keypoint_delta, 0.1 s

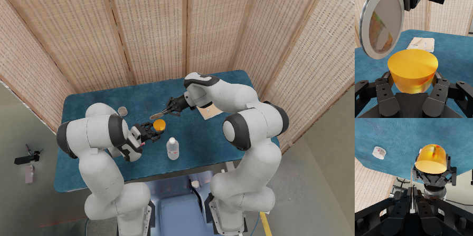R -83 1015 634, -84 52 -17, 34 24 -91, 3. L -128 1126 589, 74 30 60, 63 0 -78, 60. Camera 1235, -1 86 50, 100 1 0

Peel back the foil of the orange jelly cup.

R493498525507507483504500490 L499500502474499532523499470
